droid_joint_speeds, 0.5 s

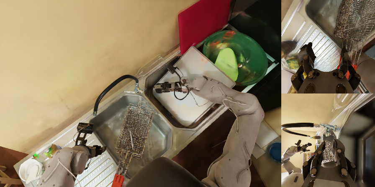R joints 9 -21 -45 -69 81 -40 37, 511 -377 228, 67 69 -27, 0 -36 -93, 24. L joints -55 -68 56 -105 -48 -4 -31, 429 72 315, 18 -34 -92, -71 -70 11, 86. Camera 169 12 1305, 31 -25 -91, -63 -78 0

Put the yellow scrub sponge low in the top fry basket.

[0.00, 0.00, 0.00, 0.00, 0.00, 0.00, 0.00, 0.80, -0.18, 0.29, 0.12, -0.02, 0.04, 0.03, -0.32, 0.28]
